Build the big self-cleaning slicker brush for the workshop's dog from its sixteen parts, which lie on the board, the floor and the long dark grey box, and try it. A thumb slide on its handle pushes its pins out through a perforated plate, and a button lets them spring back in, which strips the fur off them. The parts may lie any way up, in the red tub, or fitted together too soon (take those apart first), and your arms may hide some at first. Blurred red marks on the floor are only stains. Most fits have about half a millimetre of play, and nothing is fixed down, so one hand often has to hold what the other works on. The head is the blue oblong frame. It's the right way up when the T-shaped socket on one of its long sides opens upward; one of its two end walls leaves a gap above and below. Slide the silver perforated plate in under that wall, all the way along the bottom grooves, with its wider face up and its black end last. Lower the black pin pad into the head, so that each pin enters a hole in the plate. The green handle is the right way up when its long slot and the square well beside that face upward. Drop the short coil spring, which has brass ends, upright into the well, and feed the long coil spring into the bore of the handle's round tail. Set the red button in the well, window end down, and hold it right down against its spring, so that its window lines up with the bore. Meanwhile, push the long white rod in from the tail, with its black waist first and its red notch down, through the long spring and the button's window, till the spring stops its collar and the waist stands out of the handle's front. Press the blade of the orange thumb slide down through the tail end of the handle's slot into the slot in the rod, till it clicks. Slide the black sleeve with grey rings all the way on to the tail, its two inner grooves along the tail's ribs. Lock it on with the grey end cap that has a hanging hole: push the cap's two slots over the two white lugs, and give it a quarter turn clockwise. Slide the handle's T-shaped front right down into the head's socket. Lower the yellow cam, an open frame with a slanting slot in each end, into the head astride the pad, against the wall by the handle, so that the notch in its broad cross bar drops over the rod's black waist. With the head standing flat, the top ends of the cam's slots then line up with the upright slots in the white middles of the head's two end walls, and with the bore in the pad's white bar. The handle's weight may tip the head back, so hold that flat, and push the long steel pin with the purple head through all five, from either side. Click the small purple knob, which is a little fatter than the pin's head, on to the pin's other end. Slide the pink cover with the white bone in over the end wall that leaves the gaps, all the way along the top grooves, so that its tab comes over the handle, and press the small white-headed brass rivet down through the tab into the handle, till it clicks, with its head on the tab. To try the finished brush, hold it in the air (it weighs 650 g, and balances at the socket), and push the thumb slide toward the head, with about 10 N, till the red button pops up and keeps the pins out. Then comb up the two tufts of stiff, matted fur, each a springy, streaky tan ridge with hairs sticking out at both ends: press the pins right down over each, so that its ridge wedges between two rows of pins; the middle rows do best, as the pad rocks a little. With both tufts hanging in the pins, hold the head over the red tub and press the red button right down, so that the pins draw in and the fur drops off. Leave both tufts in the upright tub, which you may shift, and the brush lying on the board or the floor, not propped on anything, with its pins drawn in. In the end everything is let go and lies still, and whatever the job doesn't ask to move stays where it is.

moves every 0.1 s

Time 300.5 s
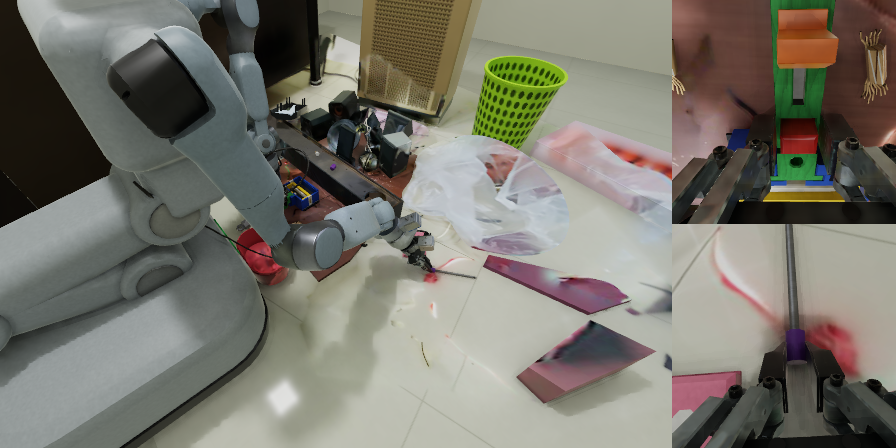C547 R576723402565575488482500402015e479625352 L446718473511599512432499573026e426561505

R501500498500500500486
R501500498500500500486
R501500497
R501500497
R501500498
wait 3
R492487494
R482474489
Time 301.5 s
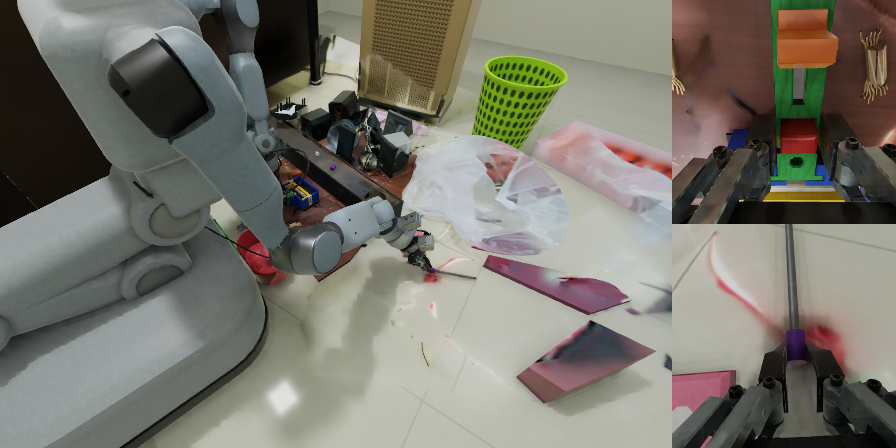C547 R574719400564575487481499402015e478625347 L446718473511599512432499573026e426561505

R472465493500496499490
R465461498501492499490
R469467508501486500490
R476474515501482500490
